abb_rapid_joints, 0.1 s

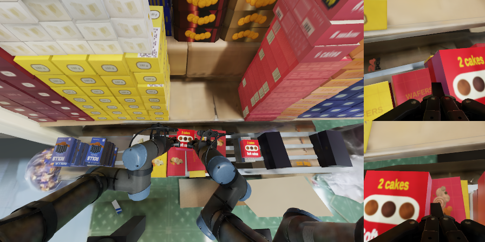R joints -41 -109 -142 10 71 47, 475 -91 580, 54 14 -83, -1 -99 -17, 0. L joints -96 -113 -136 9 69 -1, 486 19 579, 42 -42 -81, -29 -90 32, 0. Camera 293 1 1294, 38 -3 -93, -3 -100 2
T_ROB_R: MoveAbsJ [-41.3,-109.3,-142.0,10.1,71.4,46.6], vmax, fine, tool0;
T_ROB_R: g_MoveTo 0.0;
T_ROB_L: MoveAbsJ [-96.3,-113.5,-135.9,9.1,68.7,-0.7], vmax, fine, tool0;
T_ROB_L: g_MoveTo 0.0;

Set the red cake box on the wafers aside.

T_ROB_R: MoveAbsJ [-44.6,-102.9,-141.5,4.7,73.8,43.5], vmax, fine, tool0;
T_ROB_L: MoveAbsJ [-99.5,-109.7,-132.6,3.2,69.5,-3.3], vmax, fine, tool0;
